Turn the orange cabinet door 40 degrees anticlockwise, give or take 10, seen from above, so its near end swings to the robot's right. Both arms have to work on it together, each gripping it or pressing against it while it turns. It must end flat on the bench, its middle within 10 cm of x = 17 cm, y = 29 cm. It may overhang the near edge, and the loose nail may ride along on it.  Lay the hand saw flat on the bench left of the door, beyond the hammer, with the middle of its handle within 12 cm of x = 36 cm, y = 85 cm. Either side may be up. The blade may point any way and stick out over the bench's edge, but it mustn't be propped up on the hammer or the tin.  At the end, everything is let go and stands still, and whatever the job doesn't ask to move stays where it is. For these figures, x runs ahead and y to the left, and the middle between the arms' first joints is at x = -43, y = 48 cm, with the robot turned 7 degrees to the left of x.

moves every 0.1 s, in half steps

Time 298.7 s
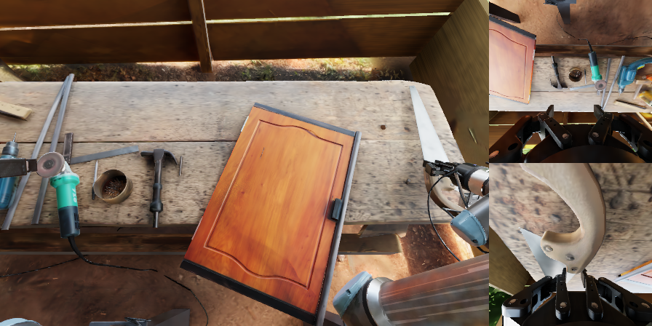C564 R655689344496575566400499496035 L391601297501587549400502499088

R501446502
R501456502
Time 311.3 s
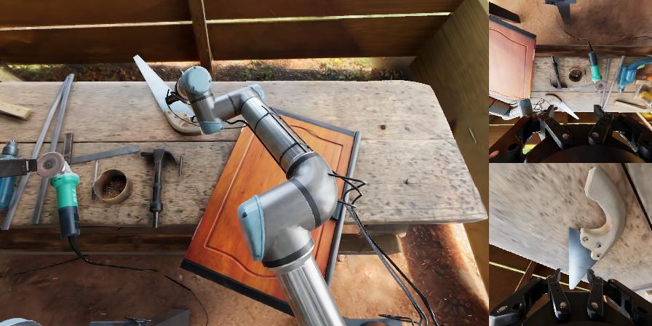C564 R433686417458576550423500436062 L391601297501587549400502499088

R724488576495532499500
R764488571493538497500
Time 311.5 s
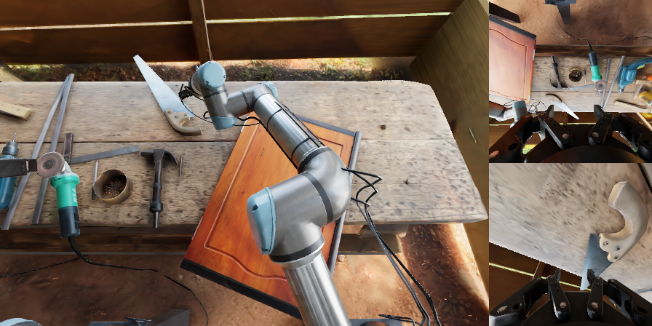C564 R446686422462577552419499441062 L391601297501587549400502499088

R718490554496530498500
R766490548493536497500
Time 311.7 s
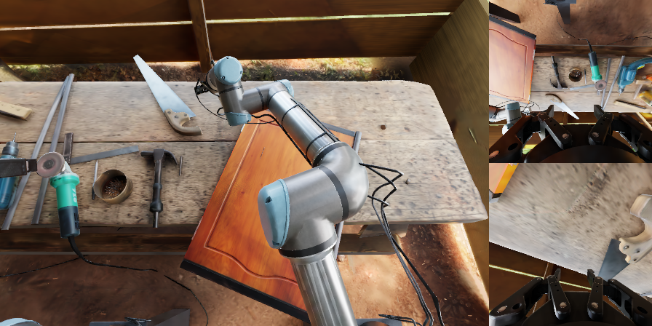C564 R457686425465577553416499446062 L391601297501587549400502499088

R700492530496528498500
R753494522495534499500
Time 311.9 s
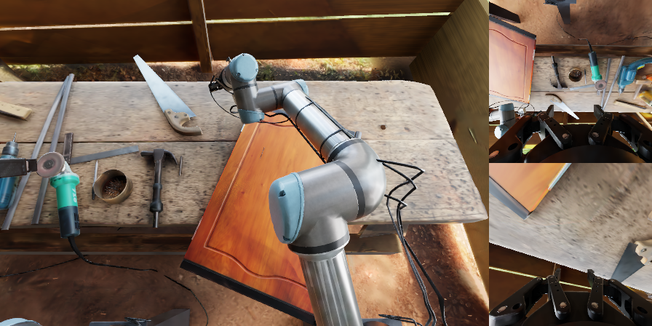C564 R475685428470578555412499453062 L391601297501587549400502499088

R804494505493542497500
R753494498495536499500
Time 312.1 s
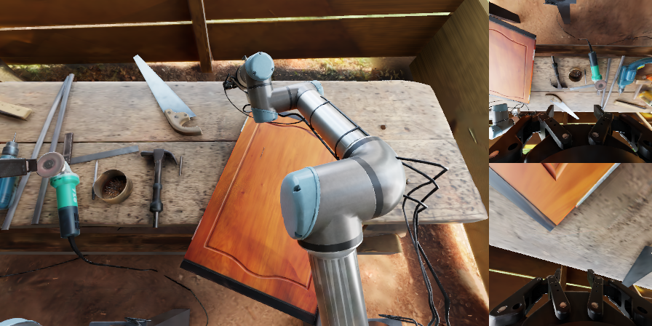C564 R491685429475579556408499460062 L391601297501587549400502499088

R796496477493542497500
R719496477495532499500
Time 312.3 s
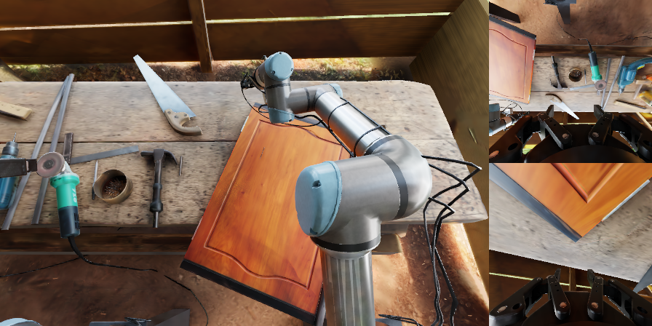C564 R507685428480580557405499467062 L391601297501587549400502499088

R763498453495538499500
R699498458495530499500
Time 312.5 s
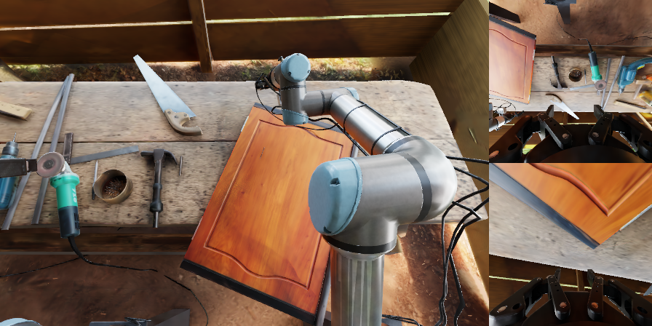C564 R522685426484581557403499474062 L391601297501587549400502499088

R745500431495538499500
R779502399493544500500
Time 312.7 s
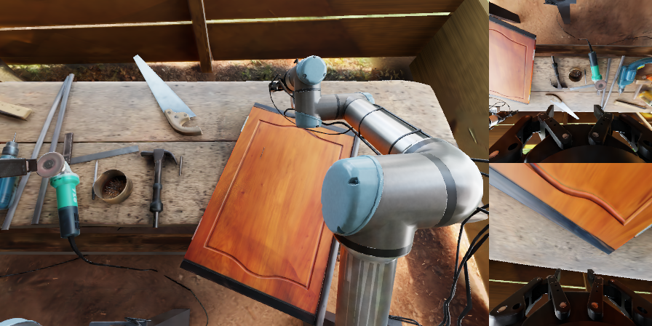C564 R536685423488581557402499481062 L391601297501587549400502499088

R730502409493536500500
R752506380493542500500
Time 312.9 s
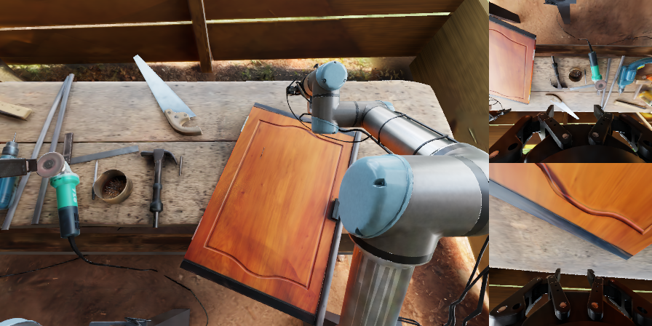C564 R552685417493582556401499490062 L391601297501587549400502499088

R681504406495532499500
R702508375495536499500
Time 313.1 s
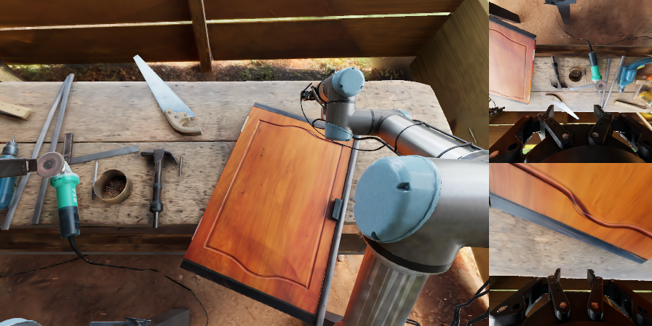C564 R564686410498583555400499497062 L391601297501587549400502499088

R712510348493540500500
R671508373495534499500
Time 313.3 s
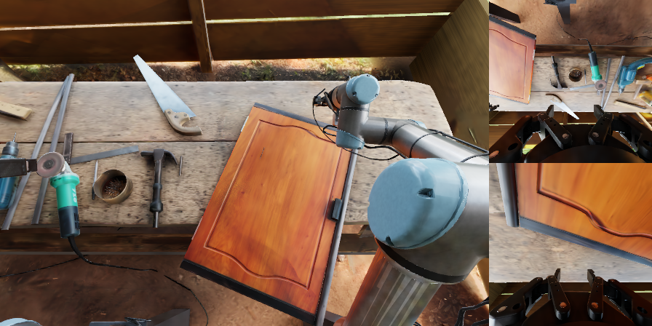C564 R576686402502584554400499505062 L391601297501587549400502499088

R676510351493536500500
R668512337494538501500
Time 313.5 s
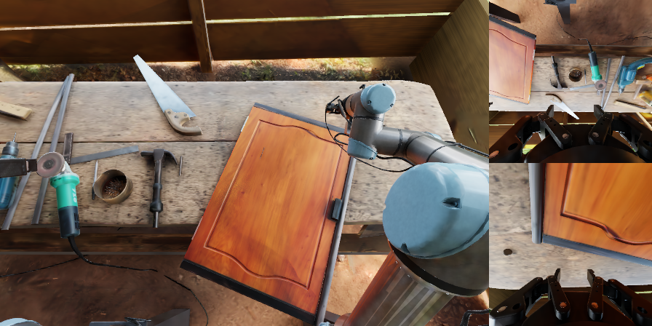C564 R585687396505585553401499511062 L391601297501587549400502499088

R664514323494538501500
R651516319494538501500
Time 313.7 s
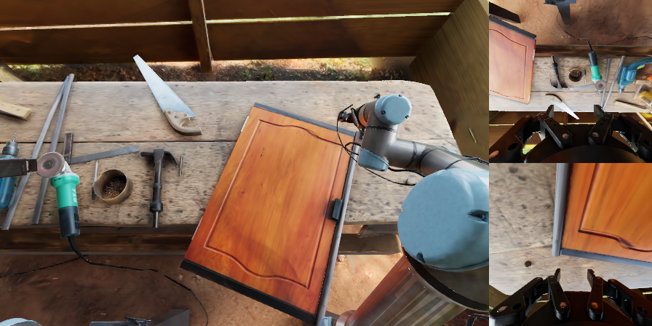C564 R597688384510585551402499520062 L391601297501587549400502499088

R627516334496534500500
R598514360496528500500
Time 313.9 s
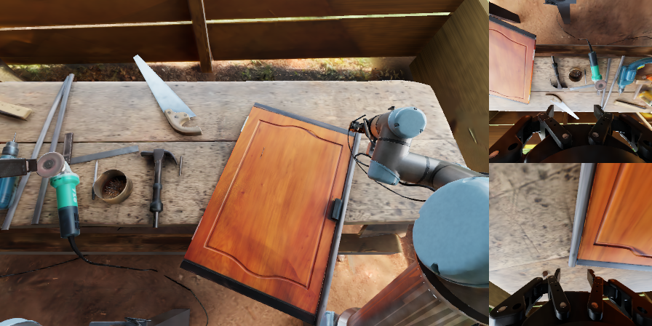C564 R606689373514586549404499527062 L391601297501587549400502499088

R569510396497522499500
R542506433497514499500
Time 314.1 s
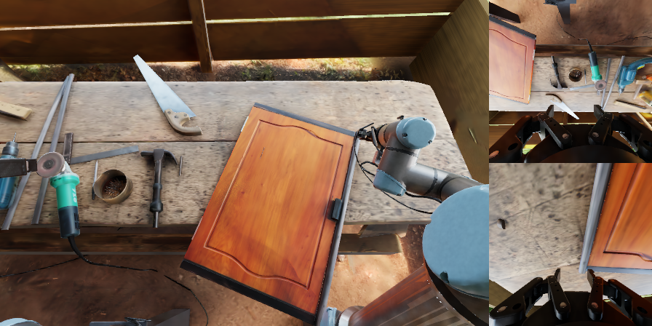C564 R609689367515586548405500531062 L391601297501587549400502499088

R523502461500508500500
R511500479
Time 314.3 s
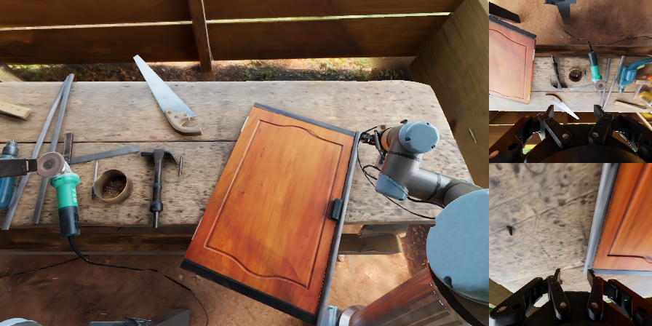C564 R612690363517587547406500534062 L391601297501587549400502499088

R506500490
R502500496
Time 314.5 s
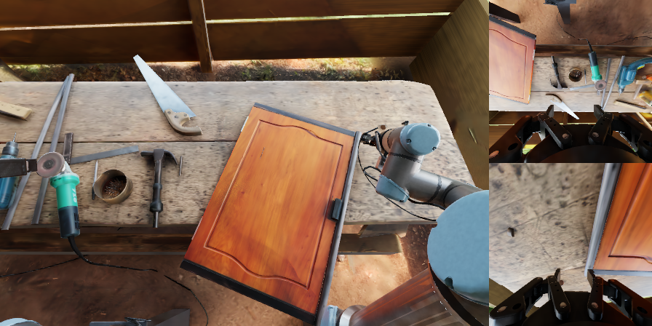C564 R612690363517587547406500534062 L391601297501587549400502499088

hold
hold
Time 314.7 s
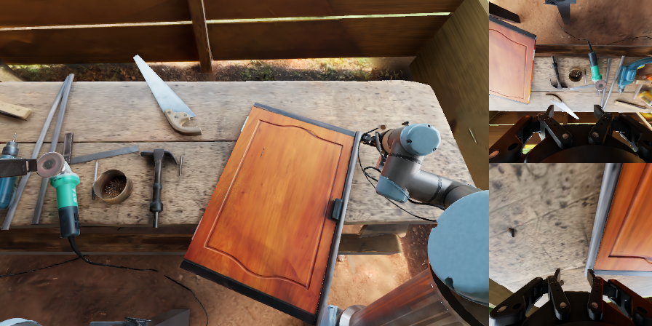C564 R612690362517586547406500535062 L391601297501587549400502499088

L512512509499502498500
L548544534491508493500
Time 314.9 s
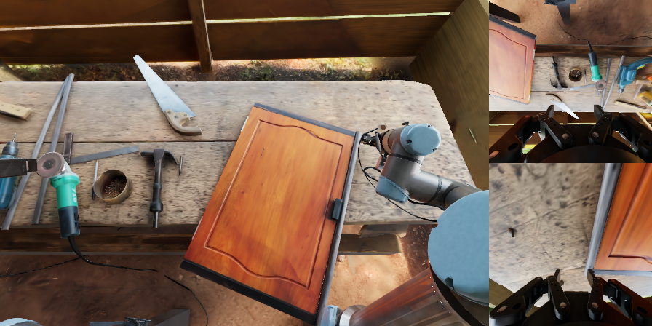C564 R612690362517586547406500535062 L392601298501587549400502499088

L600594566483518487500
L662658592472530480500
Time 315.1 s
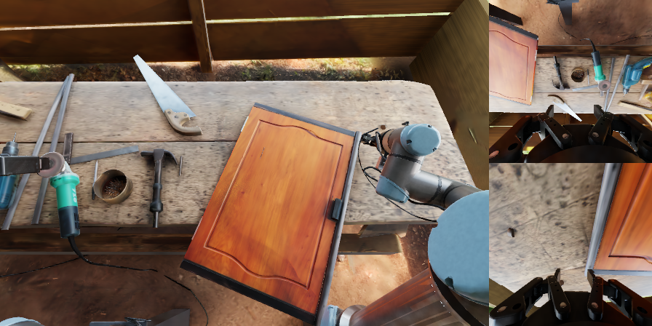C564 R612690362517586547406500535062 L397606301504588547400504502088

L643640580475526482500
L684688579468534477500
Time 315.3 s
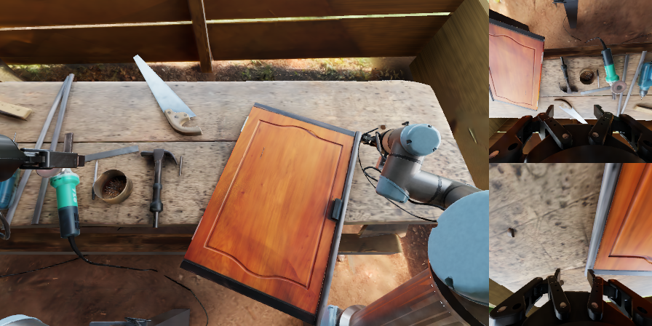C564 R612690362517586547406500535062 L407615307511591541401509508088

L641646553475526482500
L683696545467532476500
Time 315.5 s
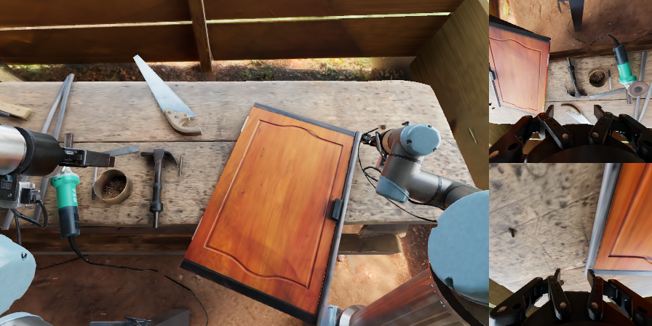C564 R612690362517586547406500535062 L414623310516592536401512512088

L640652528474524480500
L679704512464532475500
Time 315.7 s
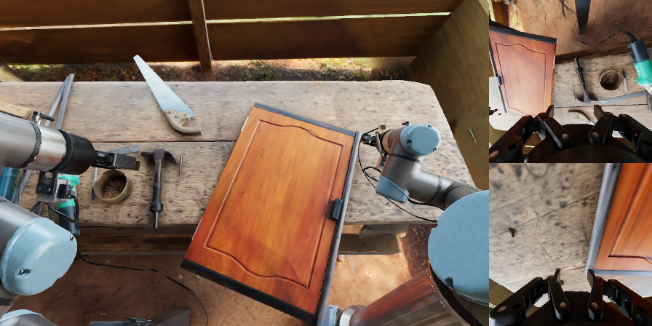C564 R612690362517586547406500535062 L426636313524593527403519518088

L637658502473524481500
L669704479463530478500
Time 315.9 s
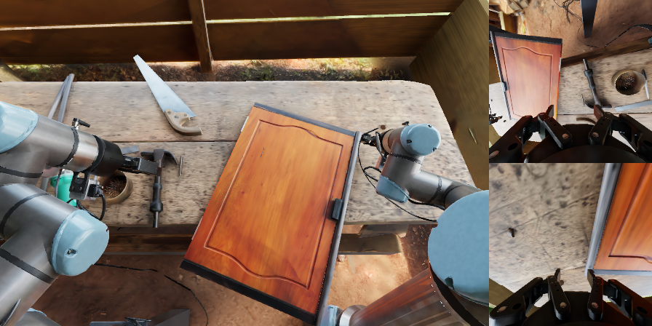C564 R612690362517586547406500535062 L436647314529594520406525522088

L627656478471524482500
L647692450463528478500
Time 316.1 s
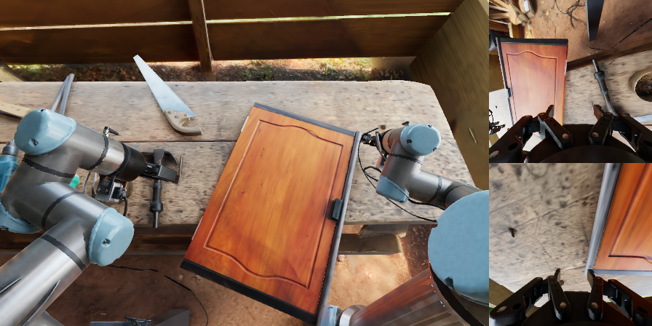C564 R612690362517586547406500535062 L445658312534593511408530525088

L652708423458530476500
L621670430467524480500
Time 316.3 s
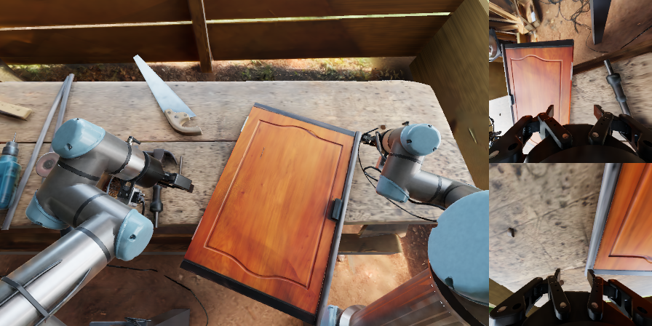C564 R612690362517586547406500535062 L451666310538593505410535527088

L617668414464524479500
L597646412468522482500
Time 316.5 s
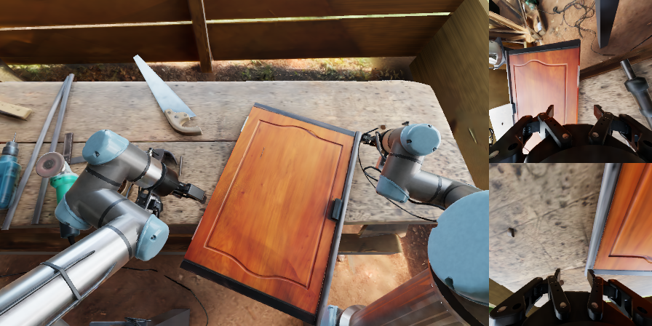C564 R612690362517586547406500535062 L459677305542591495414541529088

L574618421473518486500
L551582441480512491500
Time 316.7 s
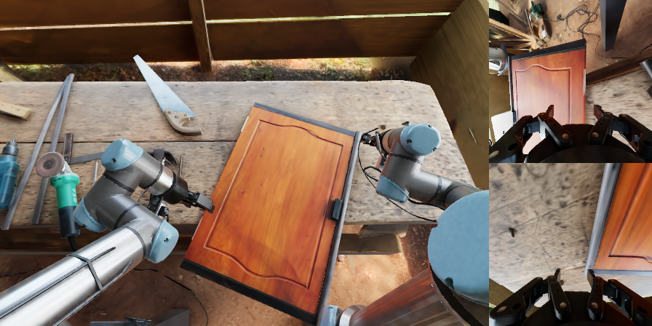C564 R612690362517586547406500535062 L466687299545588486417547530088

L529550462487508494500
L515526479493504497500
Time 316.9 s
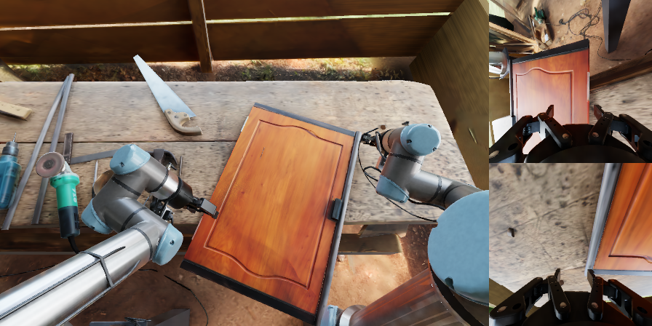C564 R612690362517586547406500535062 L468691297546587482418549530088

L507514489
L503506493
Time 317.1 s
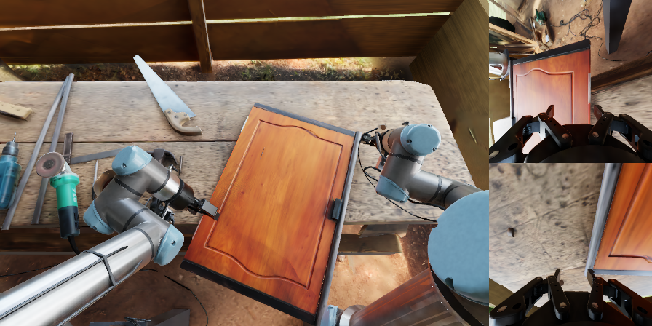C564 R612690362517586547406500535062 L468692296546587482419550530088

L502504496
hold
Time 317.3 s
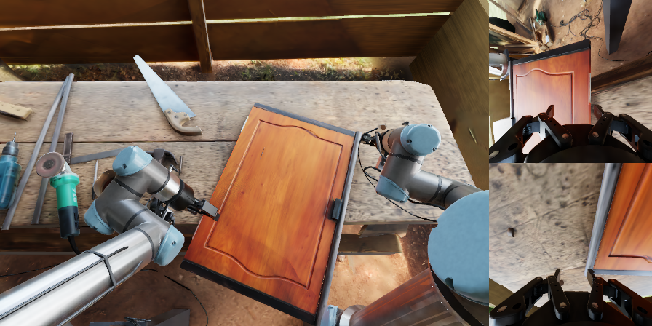C564 R612690362517586547406500535062 L468692296546587481419550530088

hold
hold
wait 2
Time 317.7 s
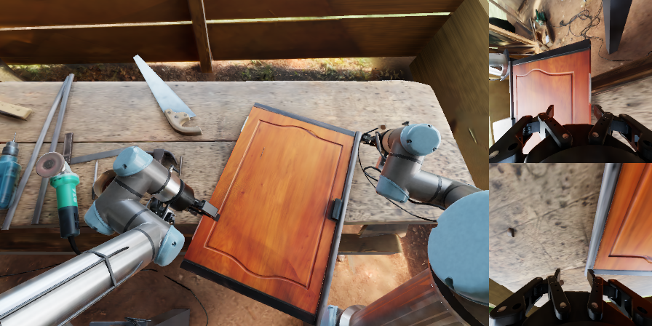C564 R612690362517586547406500535062 L469692295546587481419550530088

R500506500500500500460 L499502503
R500514500500500500460 L498506504
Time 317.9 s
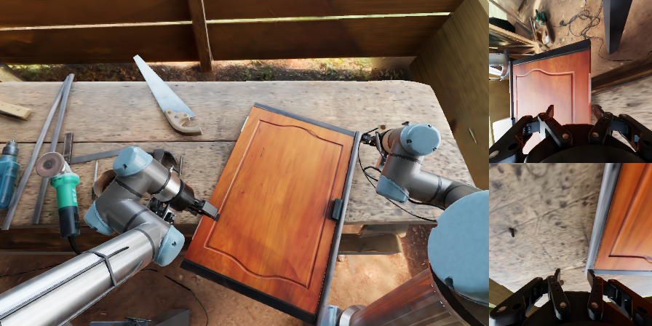C564 R612690362517586547406500535062 L469692295546587481419550530088

R500524500500500500460 L498510504
R497530499 L498514504502498499500
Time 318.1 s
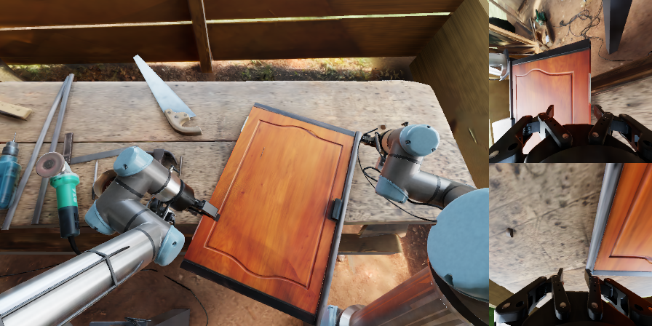C564 R612691363517586547406500535043 L469693296546587481419550530088

R496536500498500501460 L499518505
R493540500498500501464 L499520503
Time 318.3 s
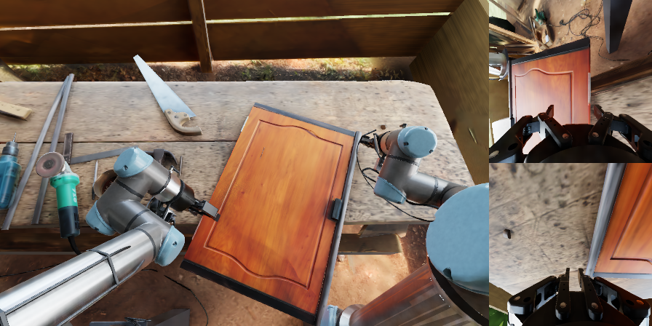C564 R612693363517586547406500535022 L469694296547586482419550530088

R491542501498500501478 L501522502
R489542502500500500478 L503522501
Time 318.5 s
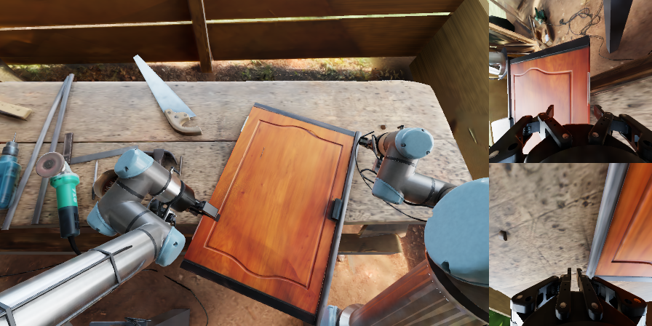C564 R612695363517587547406500534009 L469695296547586482419550530088

R488540503500500500485 L506522499
R484540505 L510522497
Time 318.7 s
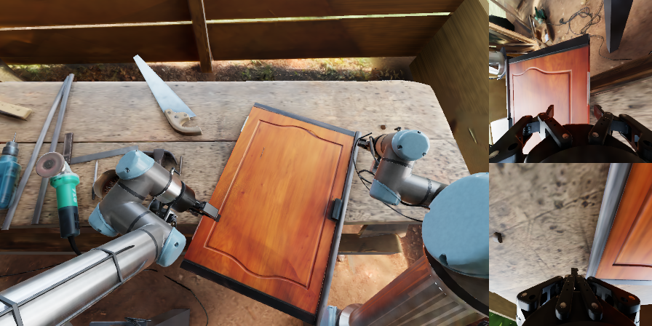C564 R611698363517587547406500534000 L469696296547586482419550530088

R481532507 L514518496
R478526506 L518514494
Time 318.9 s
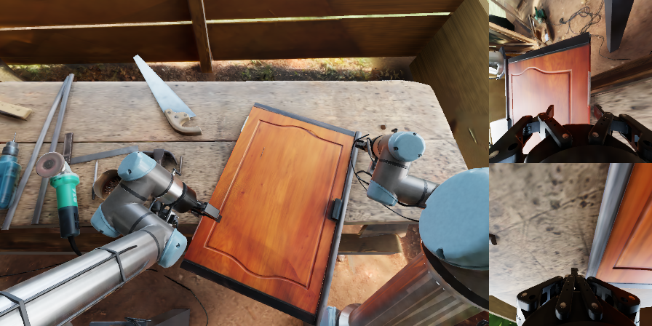C564 R610700363517587547406500534000 L470697296547586482419550530088

R476518510 L518508494
R475510513 L516504493
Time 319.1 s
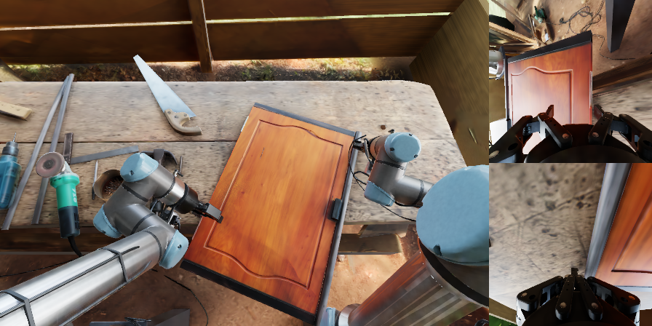C564 R609701363517587547406500534000 L471698295547586482419550530088

R474504518500498500500 L511502491500496500500
R474502523500496500500 L508500490
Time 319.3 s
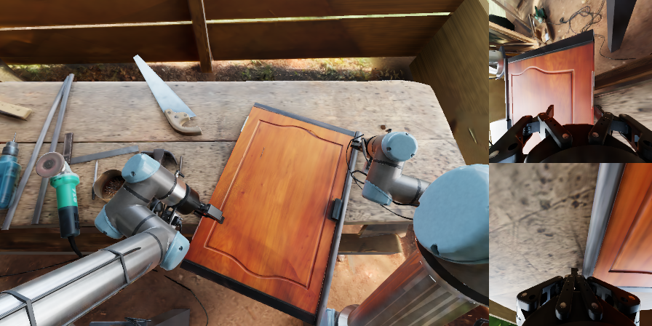C564 R607702365517587547406500534000 L472698295547586482419550529088

R471500526500494500500 L504498488500492500500
R469500530500492500500 L503496486501490502500
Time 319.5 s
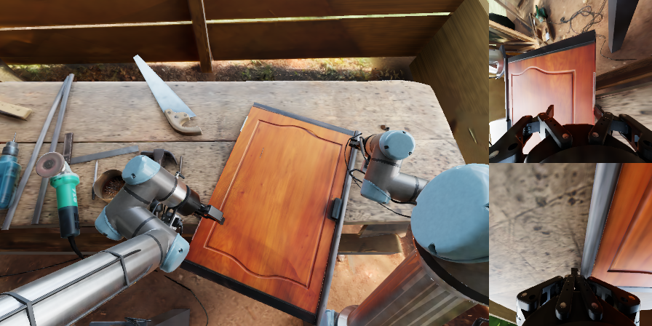C564 R606702366517587547406500534000 L472698294547586483418550529088

R465500535500490500500 L502496485503490501500
R466500532500490500500 L502496487502490499500
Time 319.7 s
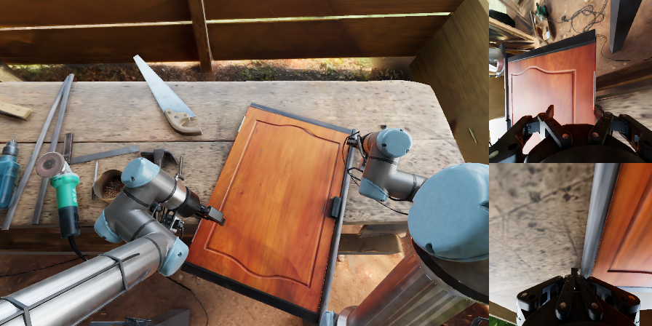C564 R604702368516587547405500532000 L472698293547587484418550527088

R467500534500488500500 L501496486502490499500
R467500534500488500500 L499496487500490500500
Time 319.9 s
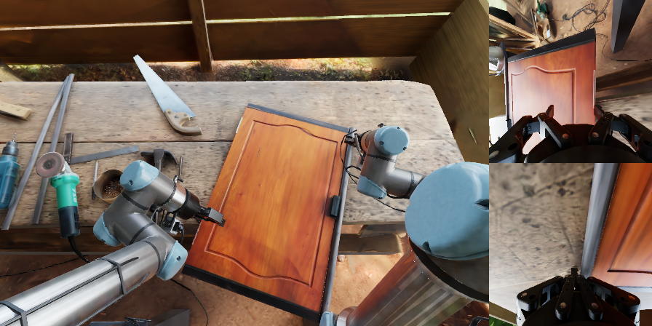C564 R602702370515587548404500529000 L472698292548587485417550525088

R465500535500488500500 L499496487500490500500
R467500531500490500500 L499498487500490500500
